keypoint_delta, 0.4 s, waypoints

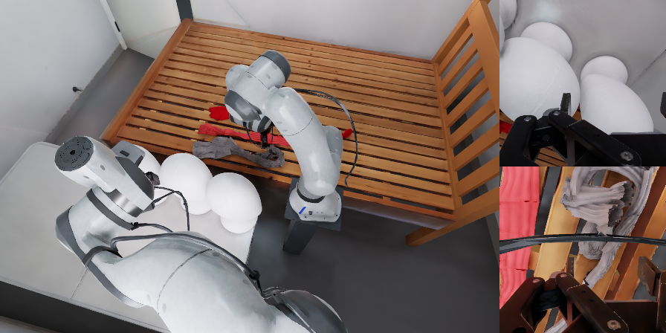R 70 1143 834, -1 100 -1, 5 0 -100, 64. L -332 707 336, -8 97 24, -94 0 -33, 87. Camera 1290, 0 86 51, 100 0 0

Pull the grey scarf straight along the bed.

R488570540515501505488501494 L500500500504500501495500498
